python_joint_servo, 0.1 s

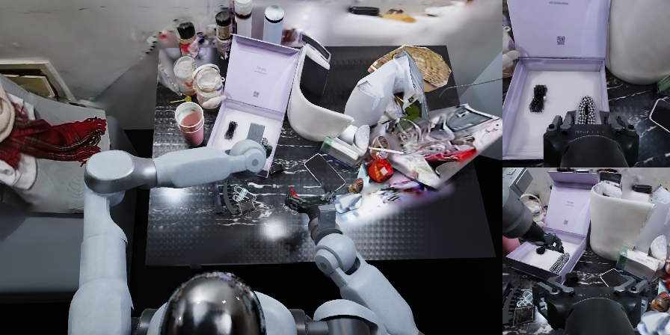R joints -88 40 18 136 59 -34 38, 426 -217 175, 82 12 -56, 14 -99 -2, 102. L joints -9 -76 73 -80 -127 17 -55, 593 -89 87, 52 -16 -84, -28 -96 1, 44. Camera 3 -36 1371, 37 -2 -93, 0 -100 2
right.servo_j([-1.542, 0.701, 0.309, 2.378, 1.023, -0.589, 0.659])
right.gripper.move(0.102)
left.servo_j([-0.153, -1.323, 1.271, -1.392, -2.209, 0.304, -0.954])
left.gripper.move(0.044)

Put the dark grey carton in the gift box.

left.servo_j([-0.154, -1.322, 1.273, -1.391, -2.207, 0.309, -0.955])
left.gripper.move(0.045)
